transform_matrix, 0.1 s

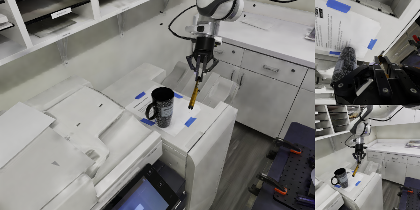R 564 -49 156, -17 49 -85, -96 -28 3, 16. Camera 220 717 744, 44 -60 -66, -82 -58 -2
matrix: 0.226 -0.959 -0.168 0.564 -0.823 -0.281 0.494 -0.049 -0.521 0.027 -0.853 0.156; gripper: 0.016

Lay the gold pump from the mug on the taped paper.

matrix: 0.246 -0.949 -0.195 0.576 -0.778 -0.313 0.544 -0.049 -0.578 0.018 -0.816 0.120; gripper: 0.000
